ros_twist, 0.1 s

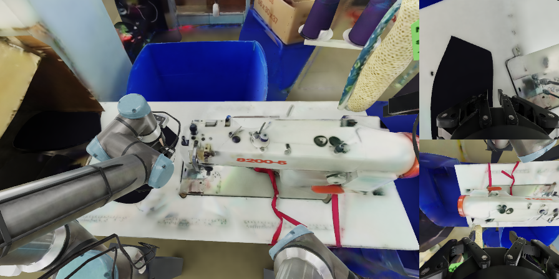R 365 -349 414, 46 1 -89, -3 100 0, 87. L 396 258 48, 0 0 -100, -29 -96 0, 29. Camera 80 -5 749, 50 11 -86, 11 -99 -6

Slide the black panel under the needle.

right_twist: {linear: {x: 0.000, y: 0.000, z: 0.000}, angular: {x: 0.00, y: 0.00, z: 0.00}}
right_gripper: {position: 0.087}
left_twist: {linear: {x: 0.003, y: 0.005, z: 0.001}, angular: {x: 0.00, y: 0.00, z: 0.00}}
left_gripper: {position: 0.030}
